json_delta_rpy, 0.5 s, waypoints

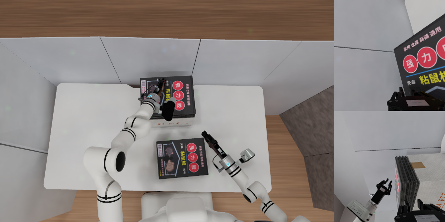R 369 -111 253, 79 61 -2, -2 -1 -100, 26. L 605 71 302, 74 -29 -60, -58 18 -80, 19. Camera 184 62 1372, 26 0 -97, -2 -100 0

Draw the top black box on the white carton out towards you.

{"right": {"position": {"x": 35.5, "y": 6.9, "z": 5.9}, "rotation": {"roll": 0.5, "pitch": -1.1, "yaw": 0.0}, "grip": 0.42}, "left": {"position": {"x": 63.2, "y": -9.7, "z": -9.8}, "rotation": {"roll": 2.9, "pitch": 3.1, "yaw": 2.9}, "grip": 0.33}}
